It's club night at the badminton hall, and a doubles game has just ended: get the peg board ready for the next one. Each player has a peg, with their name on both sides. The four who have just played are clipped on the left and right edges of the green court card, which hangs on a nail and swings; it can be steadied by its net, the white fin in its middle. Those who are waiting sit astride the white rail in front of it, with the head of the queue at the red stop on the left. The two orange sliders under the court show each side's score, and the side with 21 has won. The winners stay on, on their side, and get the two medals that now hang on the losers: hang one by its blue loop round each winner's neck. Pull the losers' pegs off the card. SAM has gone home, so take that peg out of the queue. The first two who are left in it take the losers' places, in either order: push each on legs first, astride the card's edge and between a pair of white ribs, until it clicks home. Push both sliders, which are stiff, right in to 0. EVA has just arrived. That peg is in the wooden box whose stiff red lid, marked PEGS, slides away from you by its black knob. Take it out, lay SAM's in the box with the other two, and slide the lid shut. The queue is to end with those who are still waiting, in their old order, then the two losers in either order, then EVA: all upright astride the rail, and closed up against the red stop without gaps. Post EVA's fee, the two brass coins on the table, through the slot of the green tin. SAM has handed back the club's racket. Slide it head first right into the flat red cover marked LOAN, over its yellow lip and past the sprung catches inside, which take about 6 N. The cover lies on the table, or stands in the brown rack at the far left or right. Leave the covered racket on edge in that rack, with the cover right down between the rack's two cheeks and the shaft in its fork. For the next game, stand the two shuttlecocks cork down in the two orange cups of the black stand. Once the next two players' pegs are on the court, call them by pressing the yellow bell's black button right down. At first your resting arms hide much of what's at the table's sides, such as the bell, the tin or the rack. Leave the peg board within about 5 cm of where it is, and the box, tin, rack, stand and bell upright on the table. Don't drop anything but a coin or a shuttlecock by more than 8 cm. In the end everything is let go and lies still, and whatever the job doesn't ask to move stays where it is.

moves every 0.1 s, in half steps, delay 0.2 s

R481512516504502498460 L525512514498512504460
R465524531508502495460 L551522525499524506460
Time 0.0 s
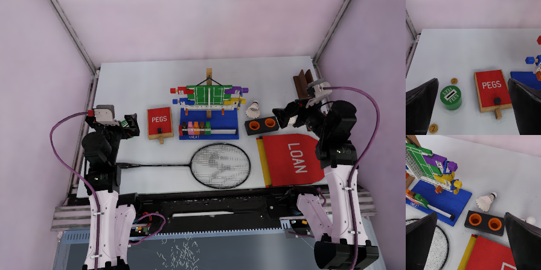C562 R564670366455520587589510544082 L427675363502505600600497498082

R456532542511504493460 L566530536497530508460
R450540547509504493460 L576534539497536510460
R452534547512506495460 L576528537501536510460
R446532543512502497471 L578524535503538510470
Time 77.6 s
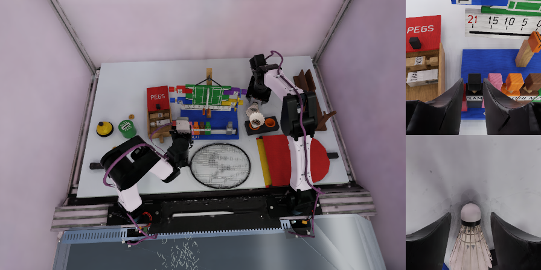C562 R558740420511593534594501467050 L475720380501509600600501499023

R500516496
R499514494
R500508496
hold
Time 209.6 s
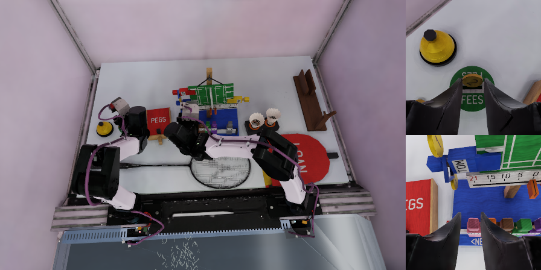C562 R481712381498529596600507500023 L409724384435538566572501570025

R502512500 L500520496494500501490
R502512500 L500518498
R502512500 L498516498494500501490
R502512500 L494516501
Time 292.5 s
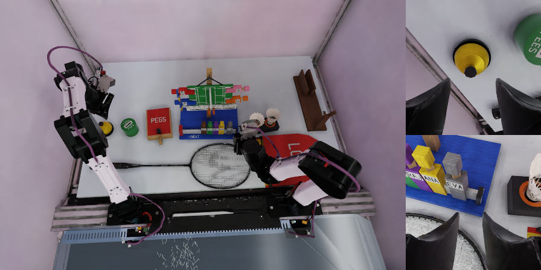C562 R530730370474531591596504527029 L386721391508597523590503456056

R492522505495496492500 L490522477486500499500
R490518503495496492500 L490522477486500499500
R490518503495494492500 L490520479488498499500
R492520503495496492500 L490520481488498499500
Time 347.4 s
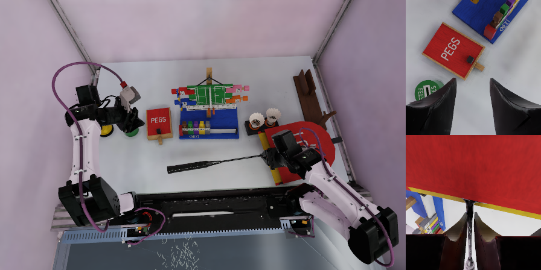C562 R555726343491585552516553417006 L439692368564557551562500422040

R501486468521474486495
R508482483516466478495
R514476497513460469495
R529460527506462461495
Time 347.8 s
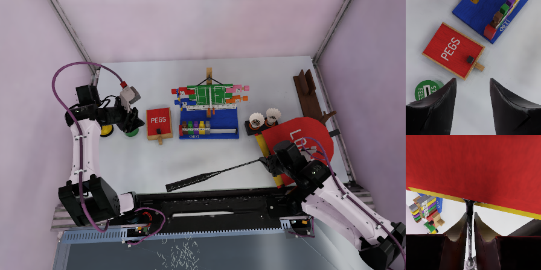C562 R553721338484577562529563428006 L439692368564557551562500422040

R535436553502464462495
R538436565493468463495
R536446563485470463495
R517470537483470471495
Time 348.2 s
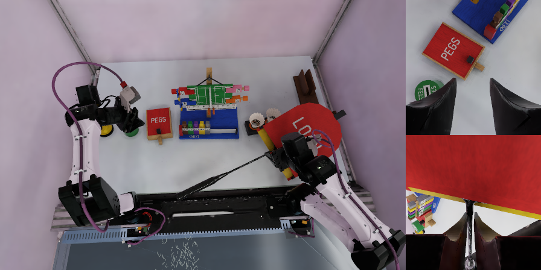C562 R561711347494579561544557431006 L439692368564557551562500422040

R519476534479472474495
R527476536477476472495
R525476528482482480495
R528470540484482477495
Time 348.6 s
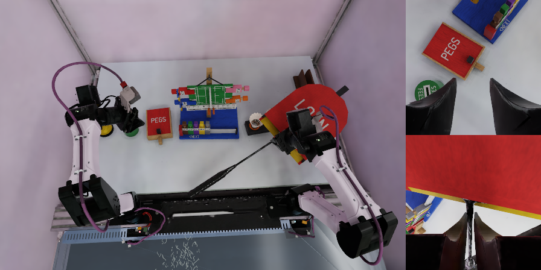C562 R565706355500585553557544430006 L439692368564557551562500422040

R534476537481482474495
R533476531484486475495
R538472543483486473495
R546476540481486468495
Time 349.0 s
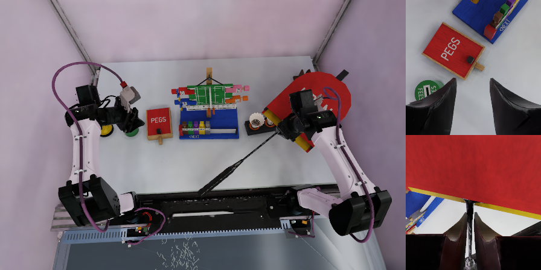C562 R568702362504588548563534431006 L439692368564557551562500422040

R543482528481488474495
R548478536483488469495
R553478533481486468495
R545480526483488471495
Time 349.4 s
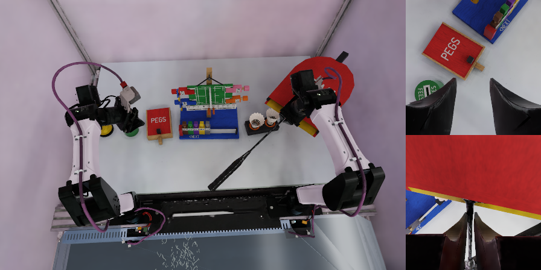C562 R573697371512590542570522432006 L439692368564557551562500422040

R549480536483486469495
R555482533481486466495
R566476542478484462495
R573476551480484460495
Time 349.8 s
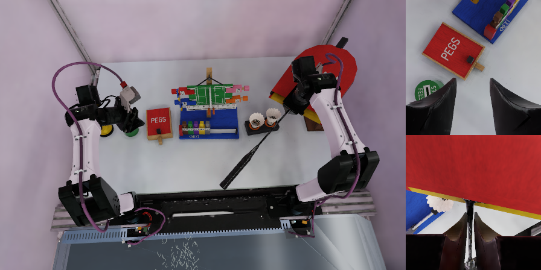C562 R578692379521590539576510436006 L439692368564557551562500422040

R576482541478482458495
R578482535476482456495
R577484529476484454495
R577486527476486454495
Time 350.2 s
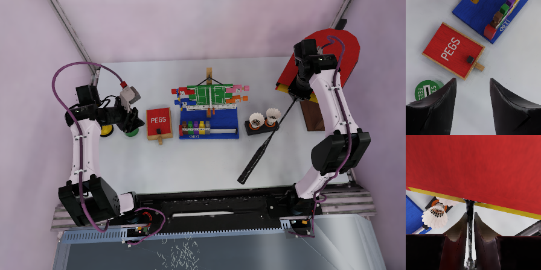C562 R586689388531588536580496440006 L439692368564557551562500422040

R576490521476488454495
R578492517476488454495
R578492513477490452495
R578492513477490452495
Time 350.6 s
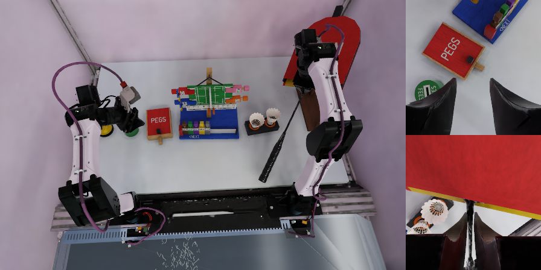C562 R595687395545583533582476447006 L439692368564557551562500422040

R576492513479492452495
R574492517481494452495
R572494517481494450495
R570494522483496449495
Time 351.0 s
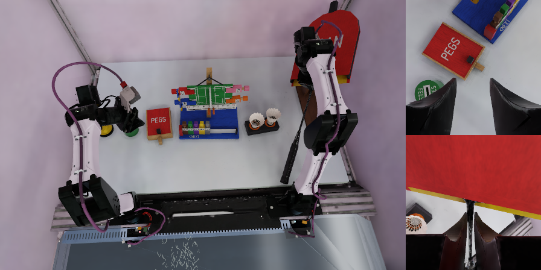C562 R603688398557577529579459454006 L439692368564557551562500422040

R568496522483496451495
R566500520481498452495
R564506518477498452495
R560512515475500450495
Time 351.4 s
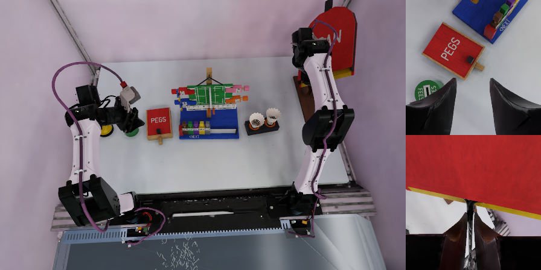C562 R610687401569568527572443459006 L439692368564557551562500422040

R553520513471500452495
R551524511470502453495
R545522514470502453495
R543522512470504453495
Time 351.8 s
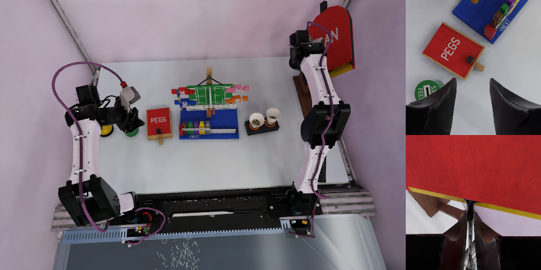C562 R616691405580556522560427468006 L439692368564557551562500422040

R539522510470504455495
R535520507472504458495
R530516503476504462495
R526510500479504468495
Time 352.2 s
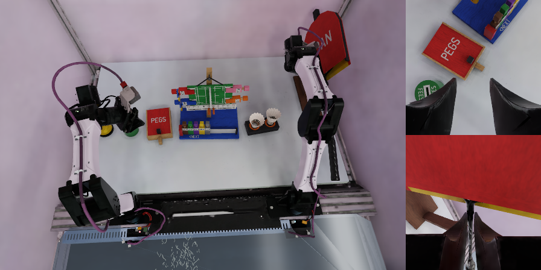C562 R620696409587546517549416478006 L439692368564557551562500422040

R524508498481504472495
R522508496483504473495
R520510494484504475495
R520512494484504475495
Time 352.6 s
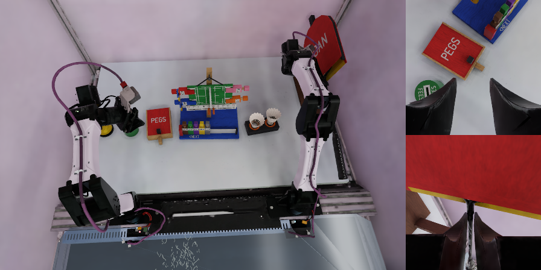C562 R621698410590540515543411483006 L439692368564557551562500422040

R519510492484506477495
R517508490486506481495
R515502487488506483495
R513496487491504485495
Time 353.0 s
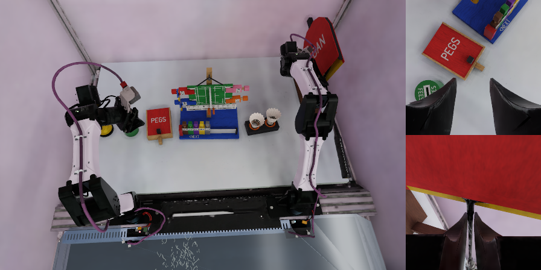C562 R622700411592538514539409486006 L439692368564557551562500422040

R513492487493504485495
R513492487493504485495
R513492485493504487495
R509490489495504490495
